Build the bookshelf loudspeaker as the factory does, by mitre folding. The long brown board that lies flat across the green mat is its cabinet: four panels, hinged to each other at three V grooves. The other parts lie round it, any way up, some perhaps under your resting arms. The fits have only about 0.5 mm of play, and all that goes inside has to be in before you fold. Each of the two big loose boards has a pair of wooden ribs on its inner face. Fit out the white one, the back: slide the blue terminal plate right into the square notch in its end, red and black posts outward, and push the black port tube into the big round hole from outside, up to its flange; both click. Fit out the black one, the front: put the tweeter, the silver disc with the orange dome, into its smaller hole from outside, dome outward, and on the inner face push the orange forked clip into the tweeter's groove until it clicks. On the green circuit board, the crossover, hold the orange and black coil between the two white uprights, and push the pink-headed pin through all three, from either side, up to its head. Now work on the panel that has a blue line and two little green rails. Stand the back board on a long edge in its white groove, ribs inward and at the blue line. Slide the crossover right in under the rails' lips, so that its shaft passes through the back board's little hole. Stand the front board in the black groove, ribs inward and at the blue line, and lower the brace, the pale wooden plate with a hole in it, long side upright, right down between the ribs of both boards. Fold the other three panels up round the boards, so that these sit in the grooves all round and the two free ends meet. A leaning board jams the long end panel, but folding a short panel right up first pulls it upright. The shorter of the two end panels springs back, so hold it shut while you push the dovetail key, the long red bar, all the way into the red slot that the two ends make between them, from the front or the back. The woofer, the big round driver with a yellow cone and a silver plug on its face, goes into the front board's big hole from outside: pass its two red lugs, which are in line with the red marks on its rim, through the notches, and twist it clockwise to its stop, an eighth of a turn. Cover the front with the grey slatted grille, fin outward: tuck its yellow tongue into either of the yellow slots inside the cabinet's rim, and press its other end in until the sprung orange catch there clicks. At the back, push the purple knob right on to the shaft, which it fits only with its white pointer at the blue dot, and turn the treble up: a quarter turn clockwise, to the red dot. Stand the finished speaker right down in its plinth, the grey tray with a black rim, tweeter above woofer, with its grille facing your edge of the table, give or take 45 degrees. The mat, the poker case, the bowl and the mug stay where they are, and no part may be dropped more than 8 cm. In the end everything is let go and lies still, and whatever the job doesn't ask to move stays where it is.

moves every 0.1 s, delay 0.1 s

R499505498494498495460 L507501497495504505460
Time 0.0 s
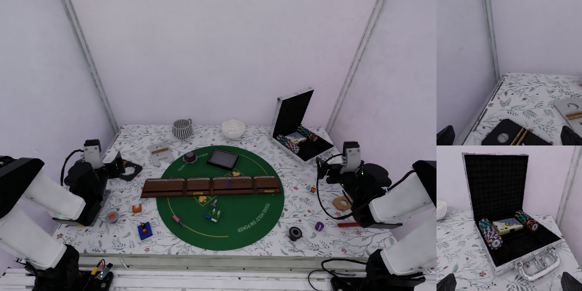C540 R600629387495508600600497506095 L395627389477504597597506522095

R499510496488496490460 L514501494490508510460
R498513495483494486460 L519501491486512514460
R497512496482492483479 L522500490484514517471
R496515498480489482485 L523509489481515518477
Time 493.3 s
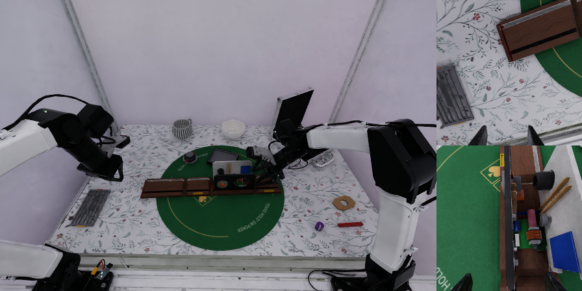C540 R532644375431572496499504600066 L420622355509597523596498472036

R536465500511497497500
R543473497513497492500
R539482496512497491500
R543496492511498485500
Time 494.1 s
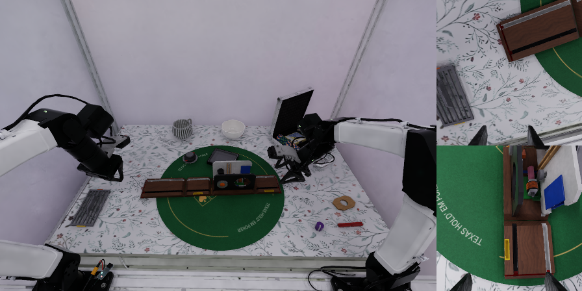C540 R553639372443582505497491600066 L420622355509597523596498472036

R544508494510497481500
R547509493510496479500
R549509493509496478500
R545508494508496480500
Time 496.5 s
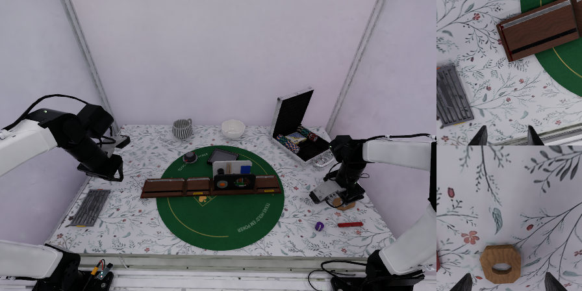C540 R606655361516598509470496595066 L420622355509597523596498472036

R519498498500498491500
R516497499500498492500
R514497500501499493500
R513497500501499494500
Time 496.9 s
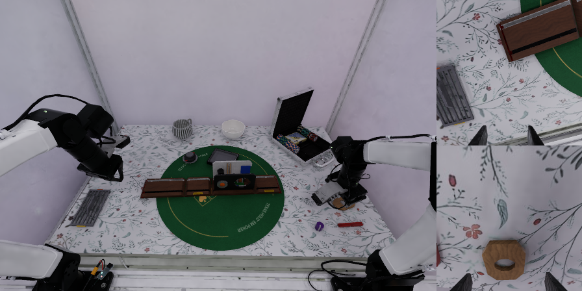C540 R607656360519598509469497595066 L420622355509597523596498472036

R512497500501499494500
R512497499500499495500
R510497499500499495500
R506497500501499497500
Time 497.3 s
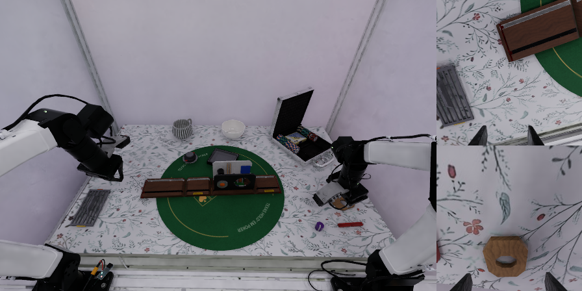C540 R610655360522597509468499595066 L420622355509597523596498472036

R503498500
R501498500
hold
hold
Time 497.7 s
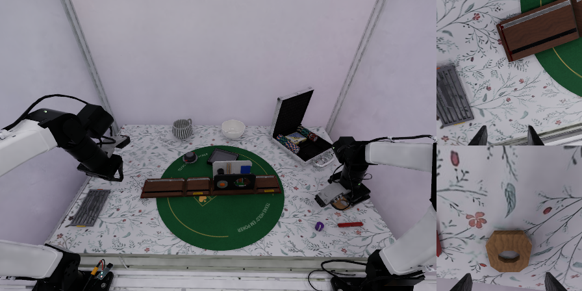C540 R611655360524597509467499594066 L420622355509597523596498472036

hold
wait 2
R500507500
R501513500
R501515500
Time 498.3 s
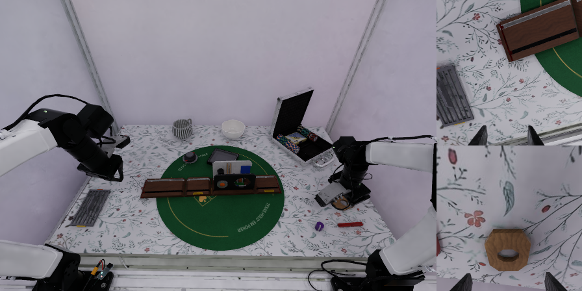C540 R611655360524597510467498595066 L420622355509597523596498472036

R501515501
R501515503
R501516502
R501516501
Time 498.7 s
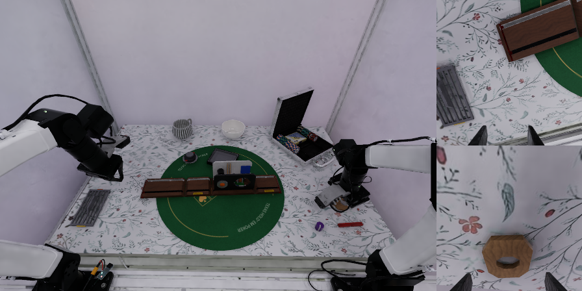C540 R612658360524596512468497595066 L420622355509597523596498472036

R501515500
R501515500
R501514500
R500512500
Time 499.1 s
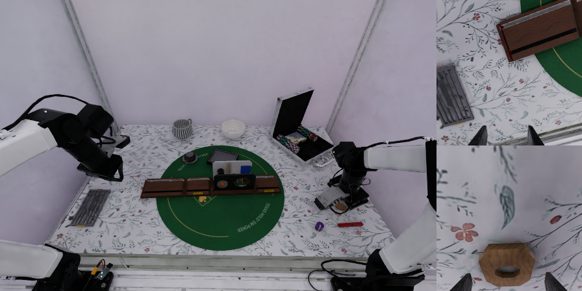C540 R612661361524596512468497595066 L420622355509597523596498472036

R499509500
R499508499
R498507498497500501500
R498507497497500501500
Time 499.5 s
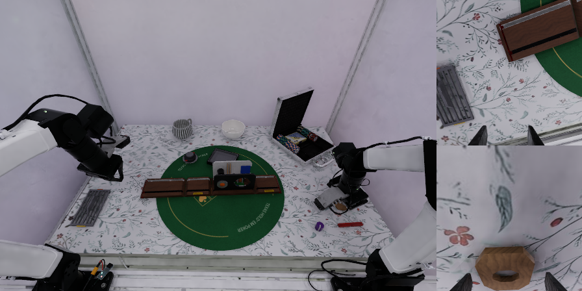C540 R612662361524596512468496595066 L420622355509597523596498472036

R499506497497500501500
R499503498
R498501499
hold
